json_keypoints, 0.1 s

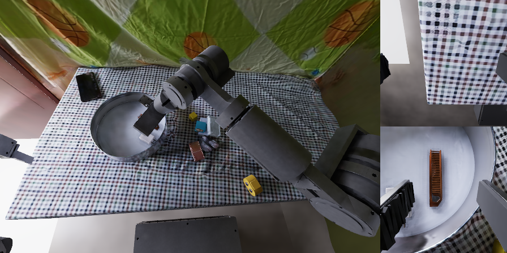R 562 134 117, 42 29 -86, 78 -60 18, 54. L 412 535 104, -2 1 -100, 1 -100 -1, 96. Camera 265 51 580, 46 -9 -88, -6 -100 7
{"right": {"points": [512.0, 98.6, 220.3, 533.4, 155.9, 110.6, 591.3, 111.5, 123.8]}, "left": {"points": [414.3, 534.1, 223.6, 412.8, 477.4, 103.0, 411.5, 593.3, 104.3]}}

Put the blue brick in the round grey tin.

{"right": {"points": [526.3, 58.5, 213.3, 536.8, 108.5, 98.7, 597.5, 69.1, 110.5]}}
